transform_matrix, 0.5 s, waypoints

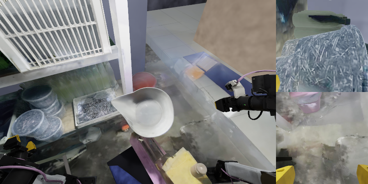R 262 -382 342, 59 17 -79, 23 -97 -5, 66. L 218 689 147, 93 36 -6, 4 6 100, 94. Camera -54 55 836, 64 -4 -77, -7 -100 -1
right matrix: 0.776 0.227 0.589 0.262 0.151 -0.973 0.175 -0.382 0.613 -0.047 -0.789 0.342; gripper: 0.066
left matrix: -0.368 0.038 0.929 0.218 0.929 0.063 0.365 0.689 -0.045 0.997 -0.059 0.147; gripper: 0.094

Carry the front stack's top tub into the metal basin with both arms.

right matrix: 0.776 0.227 0.589 0.262 0.151 -0.973 0.175 -0.382 0.613 -0.046 -0.789 0.342
left matrix: -0.375 0.047 0.926 0.246 0.926 0.070 0.371 0.701 -0.047 0.996 -0.070 0.137
